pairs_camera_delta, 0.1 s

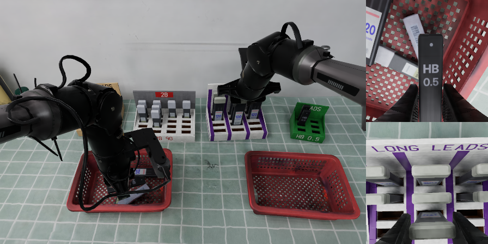R 153 -56 645, -1 31 95, 100 -5 2, 31. L -126 126 513, 1 70 72, 39 66 -65, 17. Camera 553, -2 -68 -73

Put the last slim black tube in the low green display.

R: position x=+0 y=+2 z=+1 rotation rx=+0.0 ry=+0.3 rz=+0.4 grip=-19 | L: position x=+1 y=-5 z=-4 rotation rx=+0.4 ry=+0.4 rz=-0.2 grip=-17
